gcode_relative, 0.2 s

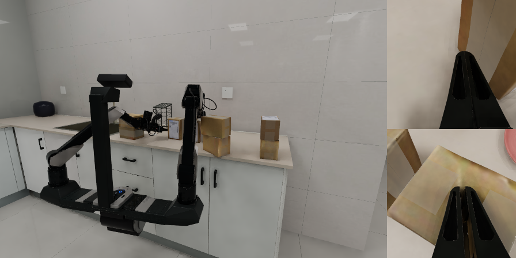R 501 -268 154, 83 27 -49, 31 -95 -1, 0. L 543 -53 54, 70 -64 -30, -68 -74 0, 0. Camera -737 -523 371, 95 20 -22, 21 -98 0

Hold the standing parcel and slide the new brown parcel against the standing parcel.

T1 G91 G1 X0.7 Y0.1 Z-3.8
